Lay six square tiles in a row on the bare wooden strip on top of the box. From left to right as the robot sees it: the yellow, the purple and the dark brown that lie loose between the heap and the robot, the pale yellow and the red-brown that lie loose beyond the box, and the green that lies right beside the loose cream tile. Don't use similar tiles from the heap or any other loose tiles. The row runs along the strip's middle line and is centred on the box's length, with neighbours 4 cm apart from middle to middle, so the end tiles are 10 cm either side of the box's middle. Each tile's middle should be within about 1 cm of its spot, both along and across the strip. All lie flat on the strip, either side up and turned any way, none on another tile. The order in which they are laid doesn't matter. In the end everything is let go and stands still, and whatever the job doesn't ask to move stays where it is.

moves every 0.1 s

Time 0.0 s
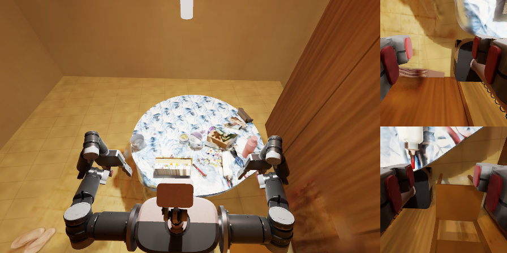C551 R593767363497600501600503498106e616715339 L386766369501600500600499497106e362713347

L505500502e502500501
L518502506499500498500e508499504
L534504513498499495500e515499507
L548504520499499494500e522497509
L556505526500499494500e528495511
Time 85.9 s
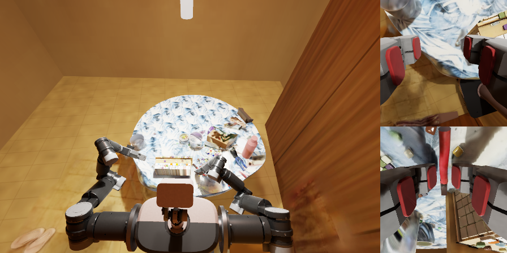C551 R516804394476593529421499439031e574745329 L410764400513593535593501463079e382724348

R500502500500500500506
R501502500
R500503500
R500503500
R501502500500500500507
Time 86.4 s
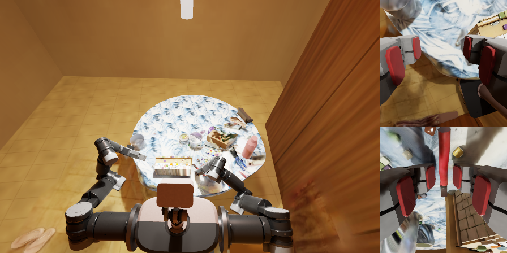C551 R516805394476593529421499439035e574746329 L410764400513593535593501463079e382724348

R501501499
R501502499
R500502499
R501501499500500499506
R502501499
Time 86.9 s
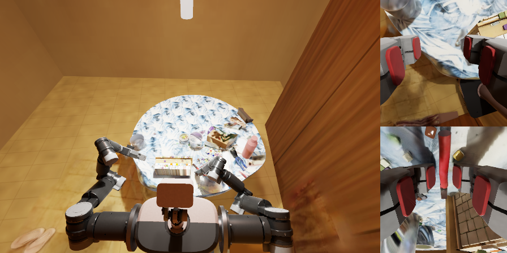C551 R516806393477593529421500439033e575746328 L410764400513593535593501463079e382724348

R501501499
hold
R501501499500500500505
R502501499500500500506
hold
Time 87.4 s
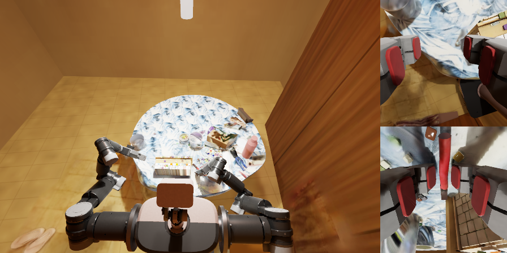C551 R516807393477593530421500439032e575747328 L410764400513593535593501463079e382724348

R501501499e497503496
Re496503496
hold
hold
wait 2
R500500499500500500496
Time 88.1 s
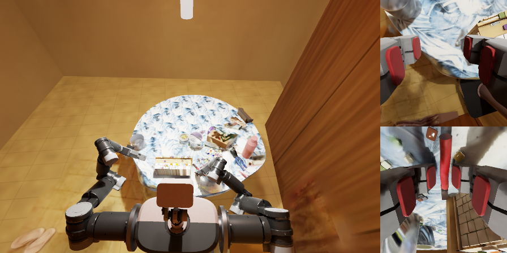C551 R517807393477593530421500439029e574747327 L410764400513593535593501463079e382724348

R500501499
R501501498
R502500497
R503501496
R503501496
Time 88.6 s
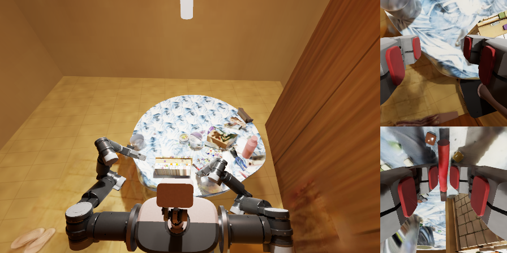C551 R517807391477593530421500439025e574748326 L410764400513593535593501463079e382724348

R503500496
R503500497
R502500498
R502501498
R502501497
